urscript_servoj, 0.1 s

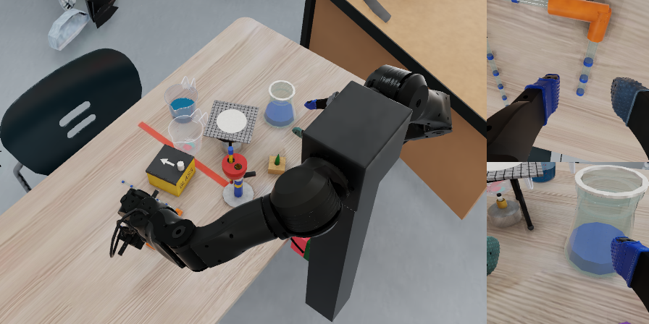R joints -14 41 -28 61 34 12 49, 247 -263 90, 94 26 -20, 27 -96 -1, 89. L joints -58 -43 82 49 82 -15 -43, 361 243 61, 27 -6 -96, -23 96 -13, 41. Camera -186 544 1206, 35 -44 -83, -78 -63 1
servoj([-0.2388, 0.7187, -0.4912, 1.0702, 0.5993, 0.2067, 0.8583]) # right
rq_move(8) # right
servoj([-1.0063, -0.7474, 1.4290, 0.8547, 1.4316, -0.2542, -0.7525]) # left
rq_move(141) # left

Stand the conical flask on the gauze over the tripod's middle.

servoj([-0.1987, 0.7247, -0.4765, 1.0270, 0.6155, 0.2340, 0.8503]) # right
rq_move(5) # right
rq_move(140) # left
